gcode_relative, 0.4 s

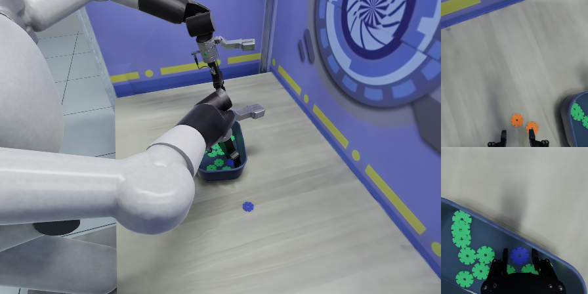R 497 58 20, 25 9 -96, 32 -95 -1, 41. L 537 324 106, 24 -8 -97, -32 -95 0, 40. Camera 319 -512 681, 17 68 -71, 97 -26 -2

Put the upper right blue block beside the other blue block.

T1 G91 G1 X-0.7 Y-0.8 Z-2.1 A-0.1 B0.0 C0.1 S28.6
T2 G91 G1 X0.0 Y0.0 Z0.0 A0.0 B0.0 C0.0 S40.2
